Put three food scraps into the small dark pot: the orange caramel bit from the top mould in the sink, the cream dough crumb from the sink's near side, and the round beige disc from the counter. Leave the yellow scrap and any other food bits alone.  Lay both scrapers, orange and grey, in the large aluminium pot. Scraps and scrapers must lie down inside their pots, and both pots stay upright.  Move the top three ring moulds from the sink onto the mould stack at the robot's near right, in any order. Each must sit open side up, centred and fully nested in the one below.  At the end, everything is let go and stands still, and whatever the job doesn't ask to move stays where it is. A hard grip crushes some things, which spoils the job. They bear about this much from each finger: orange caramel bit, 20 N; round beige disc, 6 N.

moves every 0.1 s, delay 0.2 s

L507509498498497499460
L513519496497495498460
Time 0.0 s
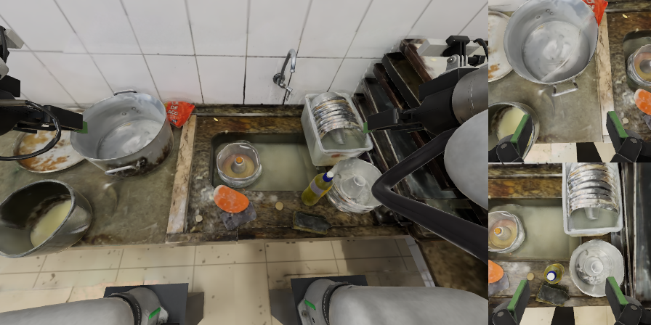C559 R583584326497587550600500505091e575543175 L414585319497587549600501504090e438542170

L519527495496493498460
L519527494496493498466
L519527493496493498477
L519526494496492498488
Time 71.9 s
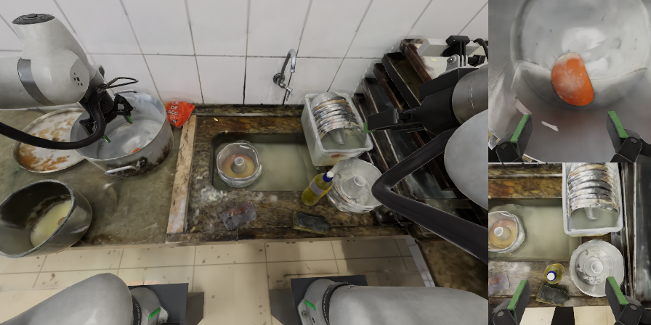C559 R583584326497587550600500505091e575543175 L403640361499600501555500584090e424520256

L511486492499510499500
L504497497
L499504499
hold
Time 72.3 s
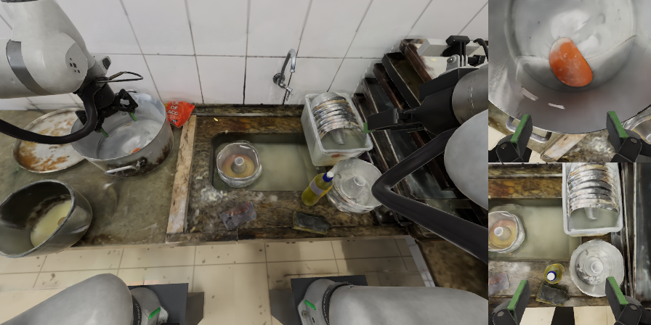C559 R583584326497587550600500505091e575543175 L408631358500600500570500571090e429518250

hold
hold
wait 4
L511500494500506500488
L522500489500512500488
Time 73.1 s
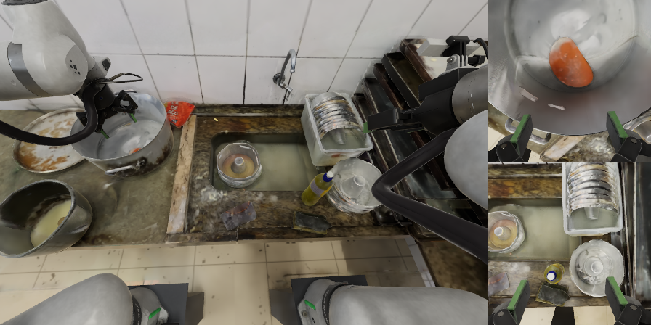C559 R583584326497587550600500505091e575543175 L408632358500600500570500572090e429518250

L531500484501515500491
L531501485501516500500
L530503485501516500500
L531504486500516500500
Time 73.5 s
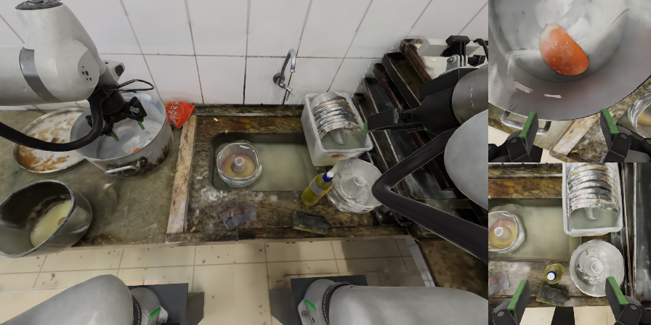C559 R583584326497587550600500505091e575543175 L418632353500600500582500557078e433517245

L530505485500515500500
L530505485500515500500
L530506485501516500500
L531507485501516500500
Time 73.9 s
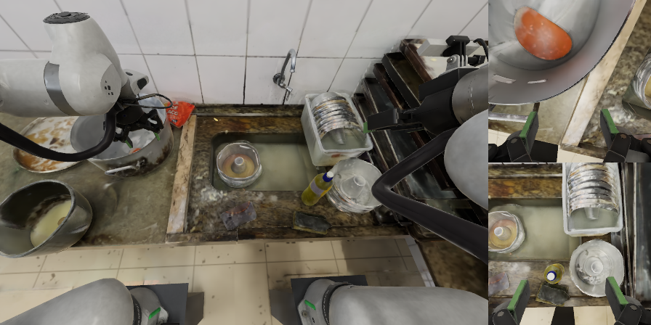C559 R583584326497587550600500505091e575543175 L431634346500600499593500536078e438516239

L531508485501515500500
L530509486501515500500
L529509486500515499500
L530510486500514499500
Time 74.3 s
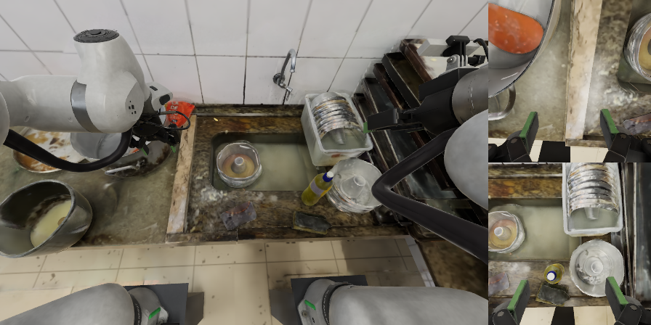C559 R583584326497587550600500505091e575543175 L444637340500600500599500512078e441516234

L530510487501514500500
L530511487501515500500
L529512486500514500500
L529513487500514499500
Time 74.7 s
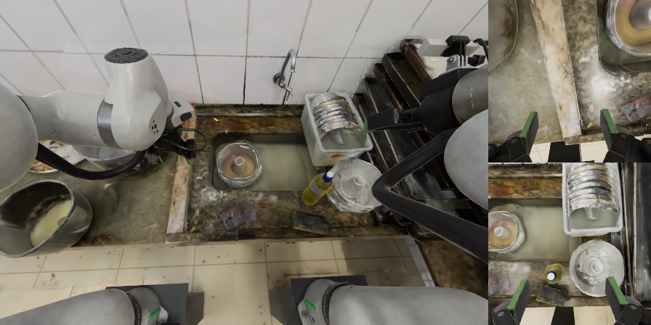C559 R583584326497587550600500505091e575543175 L456641333500600500599500490078e443516232

L530514487501514499500
L530515487501514499500
L529515487500514500500
L530515488500515500500
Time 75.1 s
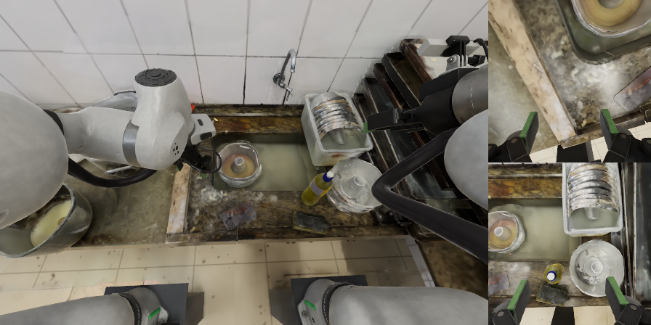C559 R583584326497587550600500505091e575543175 L468647327500600500595500468078e443516231

L529515488500515500500
L528515488501515500500
L529514487501515500500
L530515487500515500500
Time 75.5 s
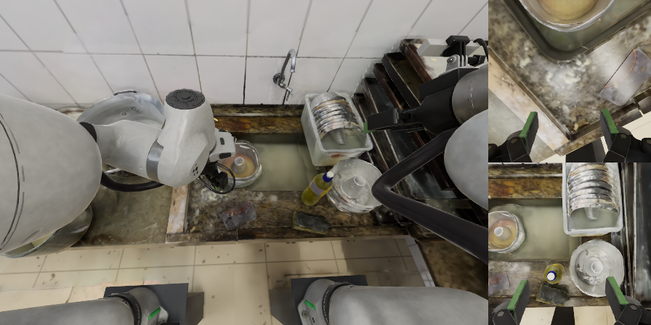C559 R583584326497587550600500505091e575543175 L480653321500600500585500448078e444516234

L529515487500515500500
L529515489500515499500
L530515489500514499500
L530515488500513500500
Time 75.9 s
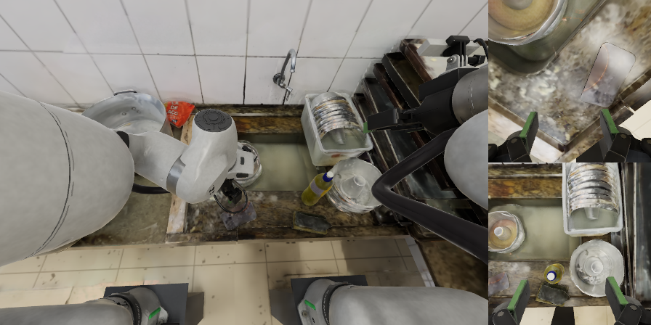C559 R583584326497587550600500505091e575543175 L492659314500600500571500429078e445517239

L528517489500514500500
L524518491500513500500
L516514495500509500500
L511513498501505500500
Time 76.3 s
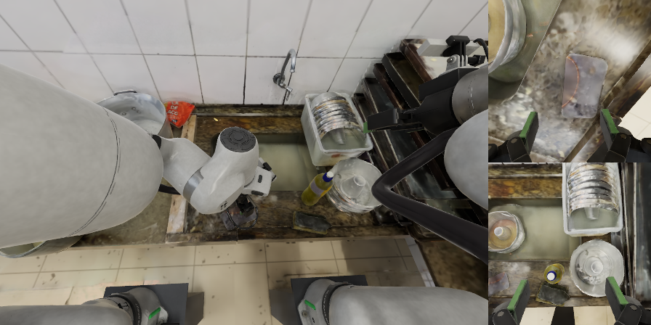C559 R583584326497587550600500505091e575543175 L503665308500600499554500416078e446519248

L508513498501504500500
L509514497500503499500
L507512499500502499500
L505507501
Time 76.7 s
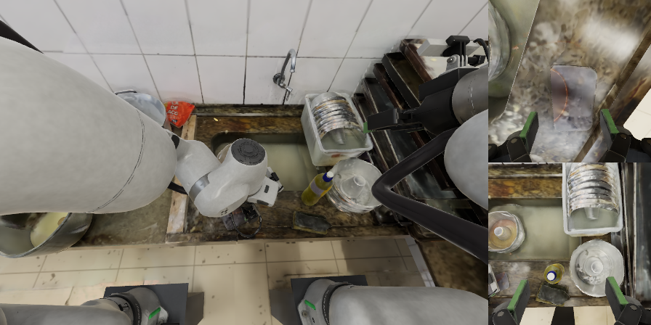C559 R583584326497587550600500505091e575543175 L508671306500600500547500412078e447521256

L504507500
L503507501
L502508502
L502508501
